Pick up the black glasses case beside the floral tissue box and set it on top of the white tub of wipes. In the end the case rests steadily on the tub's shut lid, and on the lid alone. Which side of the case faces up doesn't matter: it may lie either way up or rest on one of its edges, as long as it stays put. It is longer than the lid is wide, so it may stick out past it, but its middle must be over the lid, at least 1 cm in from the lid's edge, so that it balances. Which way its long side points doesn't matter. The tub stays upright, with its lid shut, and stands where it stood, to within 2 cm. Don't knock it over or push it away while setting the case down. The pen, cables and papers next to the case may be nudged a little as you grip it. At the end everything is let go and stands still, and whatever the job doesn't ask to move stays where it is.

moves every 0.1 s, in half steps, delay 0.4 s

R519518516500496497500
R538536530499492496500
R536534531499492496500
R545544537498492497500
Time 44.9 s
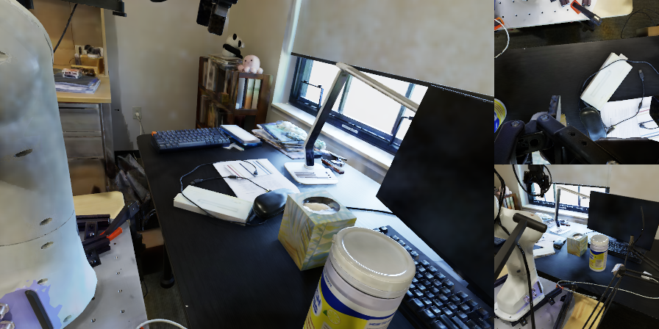C524 R485502378484599505467490594088e400442304

R554550543498492497500
R563556548497490495500
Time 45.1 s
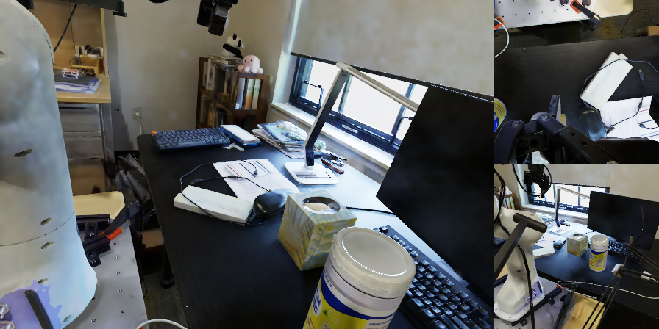C524 R487503379485599506466490594088e400441305

R550544536498492497500
R550546536498490497500
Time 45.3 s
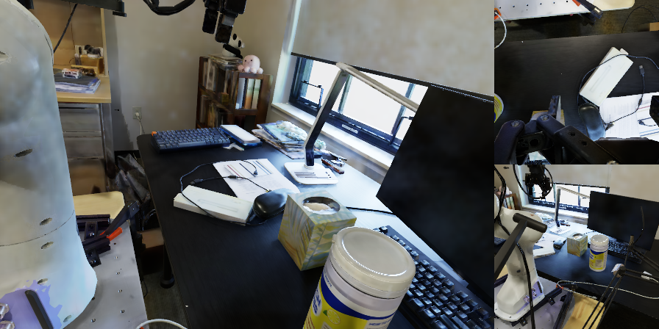C524 R489506381486599505465490593088e402440307

R555546537497490495500
R563550544497490492500
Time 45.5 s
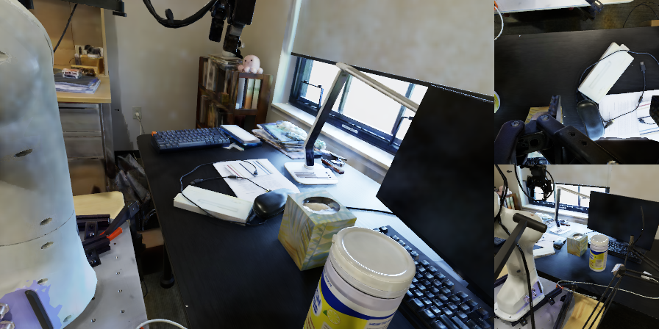C524 R493510385487599505464490593088e406437309

R550538533497490495500
R554542535497490495500
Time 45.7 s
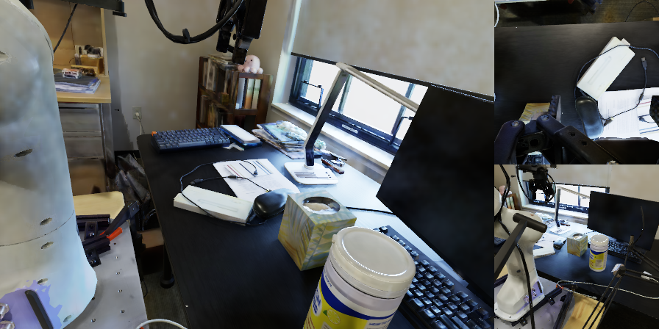C524 R496514388487599505462491592088e410435311

R559544539497490495500
R567550546497490492500
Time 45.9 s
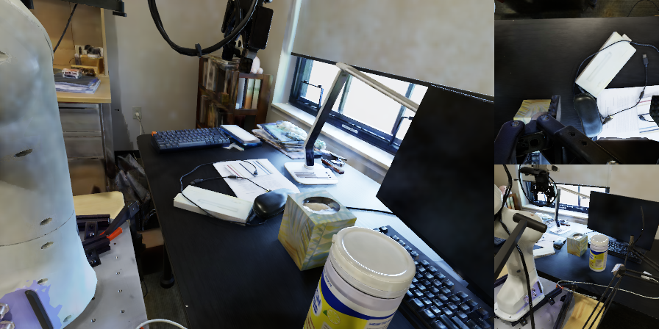C524 R499518390489599505461491592088e413434314

R554538535497490495500
R555544537497490495500
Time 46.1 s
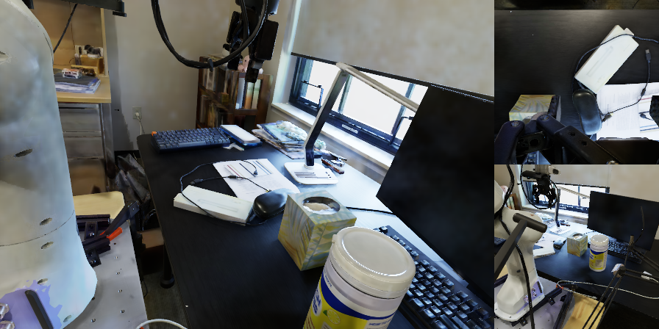C524 R502522393489599504459492591088e417432316

R560548541497490495500
R567554546497490492500
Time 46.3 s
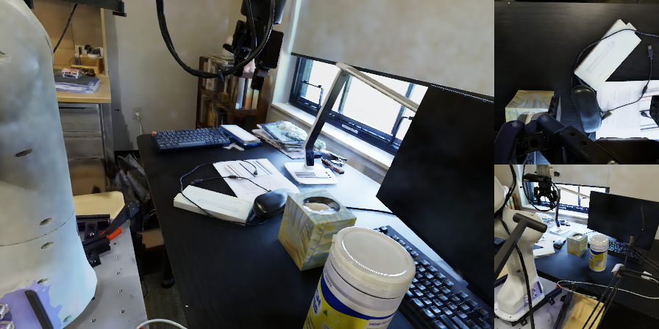C524 R506525396491599504458492590088e421431319

R552542536497490495500
R555548537497490495500
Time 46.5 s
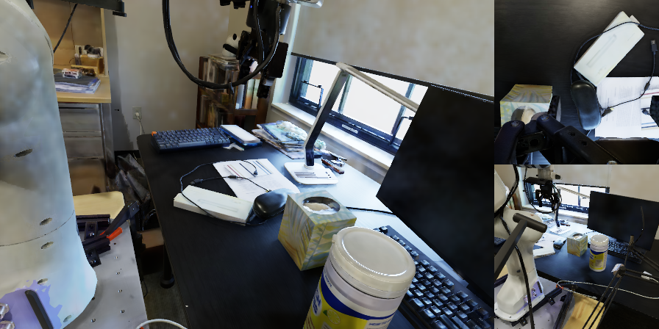C524 R509529398491600503456493590088e425430322

R558552537497490495500
R564558543497490492500
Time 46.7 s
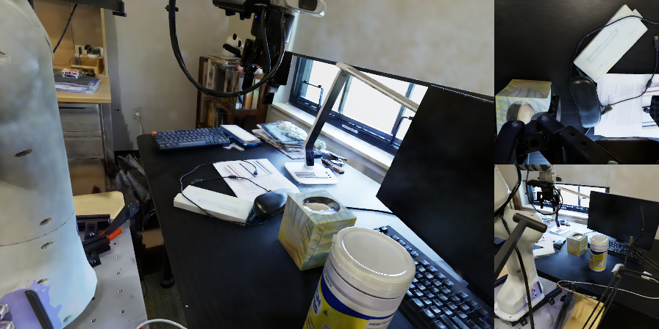C524 R513534401493600503454494589088e431429326

R553546534497492495500
R553552534497492495500
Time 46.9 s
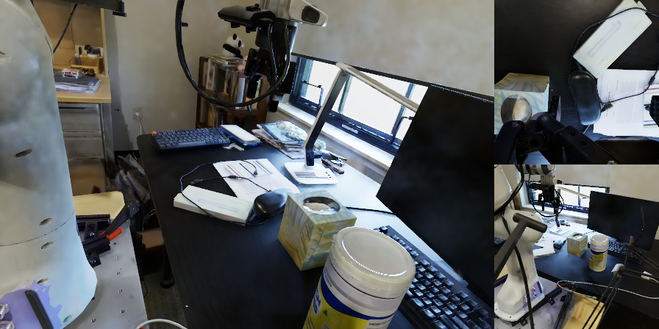C524 R516538404493600502453495588088e435429328

R555556537498492494500
R560564541498490494500
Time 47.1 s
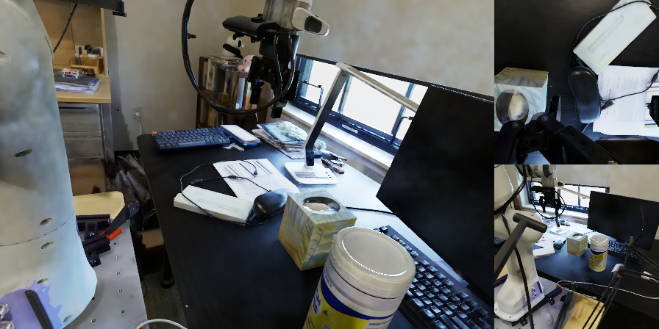C524 R518541406495600502452496587088e439429331

R547550533498494494500
R547558533498494494500
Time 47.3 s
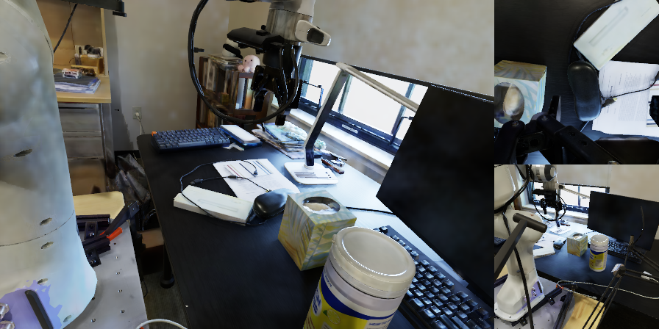C524 R522546408495600501450497586088e445429334

R550562533498494494500
R552572536497494492500
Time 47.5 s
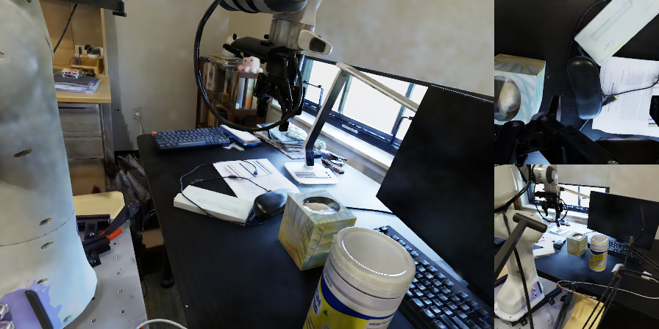C524 R524550410497600501448497585088e448430336

R543556531498496494500
R541562530
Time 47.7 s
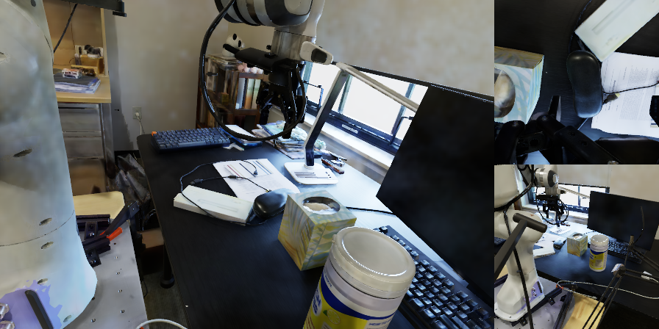C524 R526554412497600501447498584088e453431339

R539568531
R541572530
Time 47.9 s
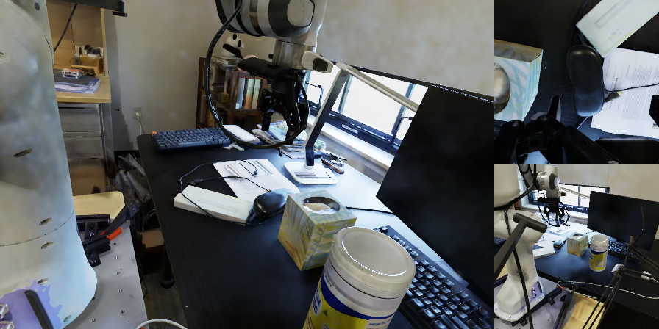C524 R530560414499600500444499583088e458433342

R536560526
R531558520
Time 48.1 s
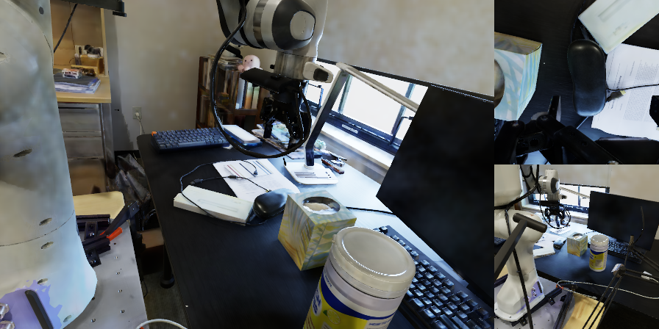C524 R531564416499600500443499582088e461434344

R528550515
R525544512
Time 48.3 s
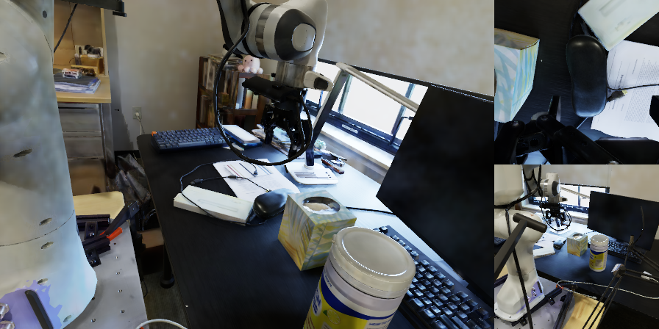C524 R533570417499600500443499582088e467437347

R522538511
R520530511
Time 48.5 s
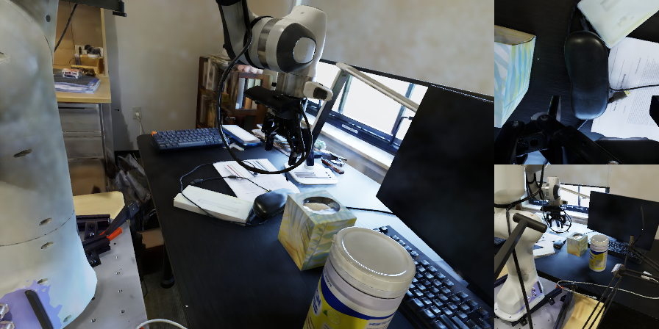C524 R534575419498600500443499582088e470439349

R517524510
R517520510
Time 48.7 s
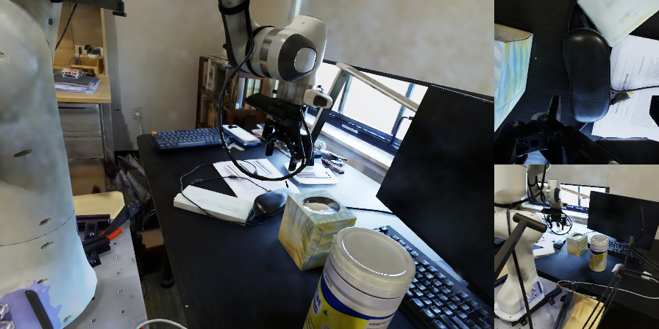C524 R535578419498600500443499582088e472440350

R517520510
R517520510
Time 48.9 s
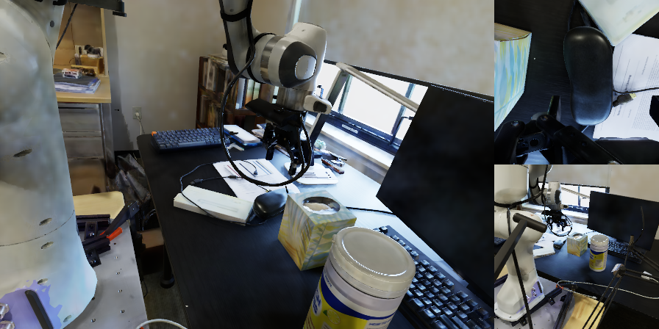C524 R535581419498600500443499582088e474441351

R517520510
R514514510
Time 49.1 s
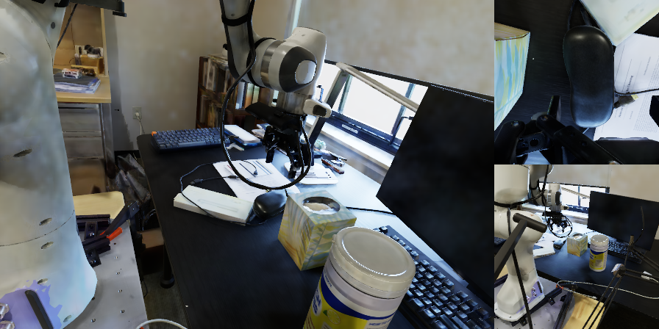C524 R535583419498600500443499582088e475442352

R514510510
R513504508
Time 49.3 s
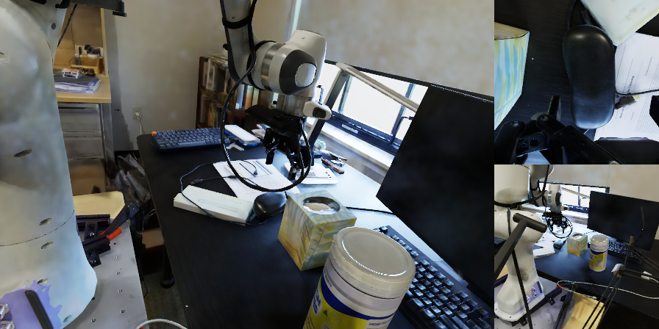C524 R536584419498600500443499582088e476443352

R515502507
R515500507
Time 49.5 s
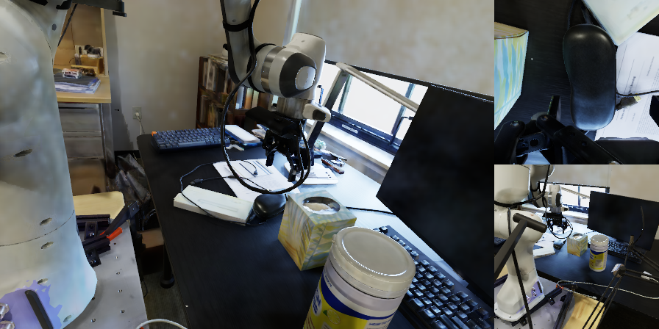C524 R536585419498600500443499582088e476443353

R515500507
R510500508
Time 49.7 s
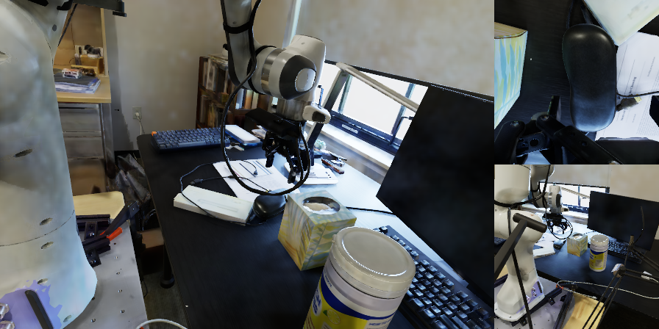C524 R536585420498600500443499582088e477444353

R506502505
R502502503
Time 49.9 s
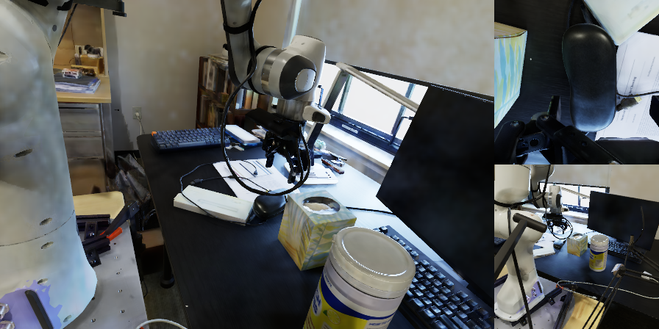C524 R536585420499600500443499582088e477444353

hold
hold
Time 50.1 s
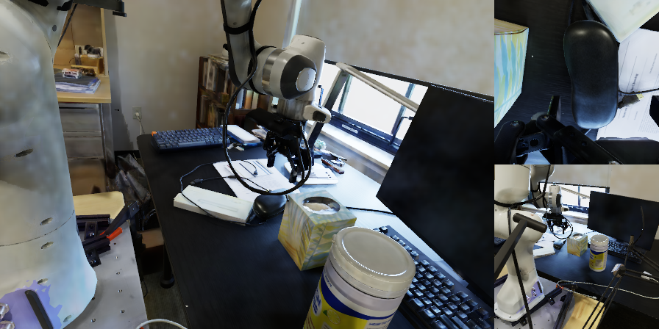C524 R537585420500600500444500583088e477444353

hold
hold
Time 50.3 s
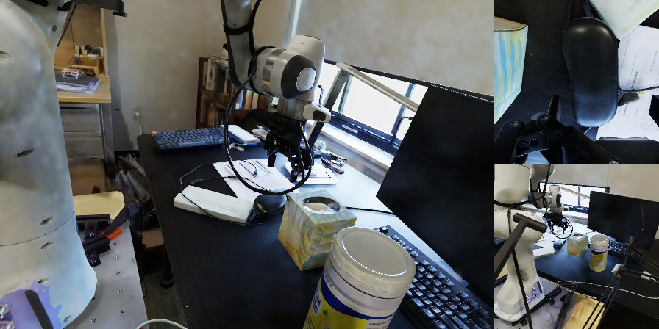C524 R537585421500600500444500583088e477444354

hold
R503524500500494500500
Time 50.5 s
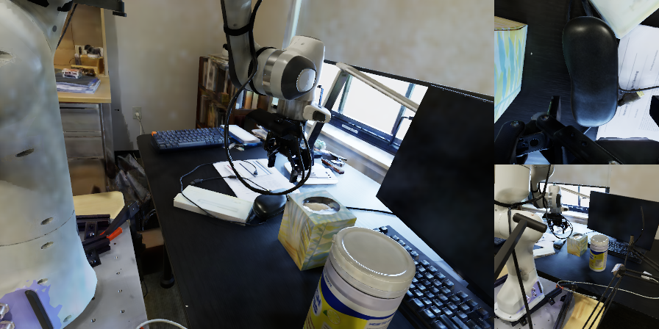C524 R537586421500600500444500583088e477444354

R506548501500488500500
R506570501501484502500
R504586502501480502500
R505590504500484503500
R505590504500488503500
